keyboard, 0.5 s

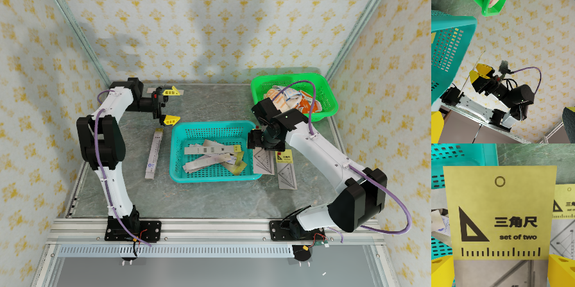R 180 696 390, -1 96 27, 100 3 -6, 73. L -145 637 527, 99 10 2, 7 -85 53, 92. Camera 855, 0 87 50, 100 0 0

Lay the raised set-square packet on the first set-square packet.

R> a1 x6 L> r1
